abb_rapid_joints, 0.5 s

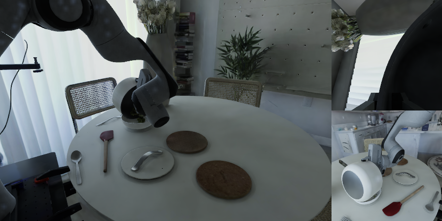R joints 5 43 0 -107 110 77 -8, 602 262 240, 10 93 36, -9 37 -92, 8. Camera 189 -600 484, 51 77 -38, 83 -56 -1
MoveAbsJ [4.6,43.3,0.5,-107.4,110.1,76.9,-8.3], vmax, fine, tool0;
g_MoveTo 8.1;

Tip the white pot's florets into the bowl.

MoveAbsJ [-1.5,50.7,5.3,-104.1,114.6,62.1,-9.0], vmax, fine, tool0;
g_MoveTo 0.0;
